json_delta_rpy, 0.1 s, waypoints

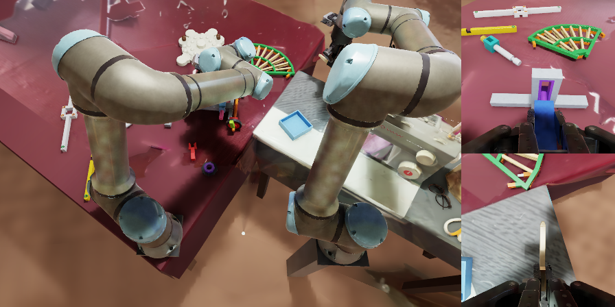R 640 -312 168, -1 0 -100, 62 -78 0, 6. L 535 238 118, 7 69 -72, 100 -7 3, 26. Camera -198 44 975, 47 3 -88, 3 -100 -1

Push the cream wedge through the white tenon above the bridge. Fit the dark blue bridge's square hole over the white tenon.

{"right": {"position": {"x": -0.1, "y": 0.1, "z": 0.5}, "rotation": {"roll": -0.1, "pitch": 0.0, "yaw": -0.5}, "grip": 0.00}, "left": {"position": {"x": 0.0, "y": 0.0, "z": -2.7}, "rotation": {"roll": 0.4, "pitch": 0.9, "yaw": 0.0}, "grip": 0.00}}
